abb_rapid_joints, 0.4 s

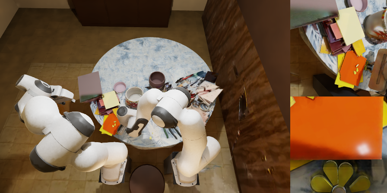R joints 36 34 17 -132 -33 162 63, 260 178 12, -1 0 -100, 90 -43 -1, 10. L joints 5 -10 43 -131 -13 103 98, 313 525 307, 0 -47 -88, -2 -88 47, 78. Camera -106 29 1221, 46 1 -89, 2 -100 0
T_ROB_R: MoveAbsJ [36.5,34.5,17.3,-131.7,-32.6,162.1,62.6], vmax, fine, tool0;
T_ROB_R: g_MoveTo 10.2;
T_ROB_L: MoveAbsJ [5.3,-9.8,42.8,-131.5,-12.7,102.9,97.7], vmax, fine, tool0;
T_ROB_L: g_MoveTo 78.0;

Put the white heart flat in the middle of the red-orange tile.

T_ROB_R: MoveAbsJ [32.7,29.8,21.9,-133.8,-29.7,159.0,60.2], vmax, fine, tool0;
T_ROB_R: g_MoveTo 4.9;
